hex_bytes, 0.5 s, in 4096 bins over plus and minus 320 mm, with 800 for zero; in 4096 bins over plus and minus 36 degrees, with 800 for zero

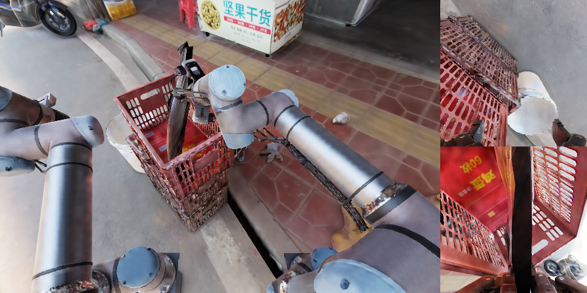R -126 458 588, -46 62 63, -87 -43 -22, 19. L -479 528 488, 3 87 49, -100 1 4, 87. Camera 1137, -1 78 63, 100 2 0

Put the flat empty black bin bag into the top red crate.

7FF7FE80380080080067280080080080080080000A
